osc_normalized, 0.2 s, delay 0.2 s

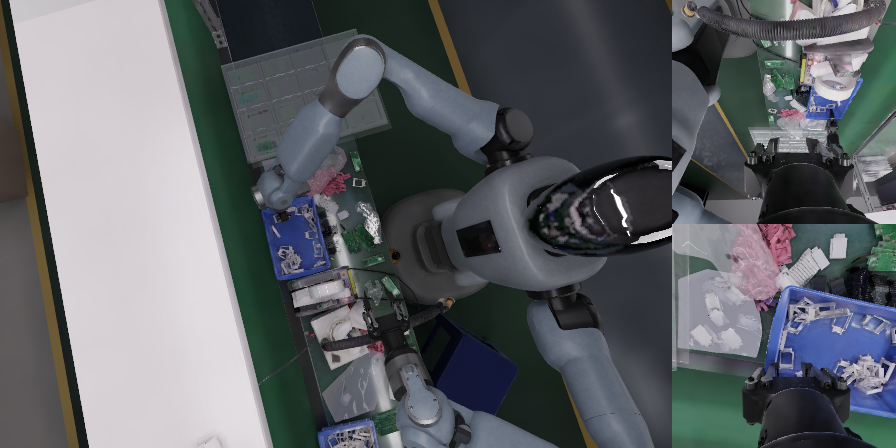R 560 -250 58, 14 3 -99, -17 99 1, 35. L 358 50 368, 0 -71 -70, 100 0 0, 45. Camera 436 -23 1200, -4 -13 -99, -96 27 0

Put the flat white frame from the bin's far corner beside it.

[0.014, 0.028, -0.003, -0.049, 0.042, 0.225, 0.33, 0.000, 0.000, 0.000, 0.000, 0.000, 0.000, 0.13]
